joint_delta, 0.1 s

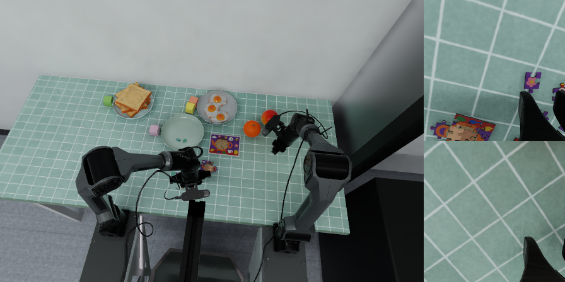R joints -1 105 -62 9 46 -60, 343 -279 38, 9 12 -99, 81 -59 0, 29. L joints -59 100 -55 1 50 105, 150 51 39, 1 -1 -100, -26 97 -1, 23. Camera -153 -37 979, 46 3 -89, 9 -100 2

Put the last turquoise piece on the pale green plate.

R500500500500500500501 L569474516492512432505
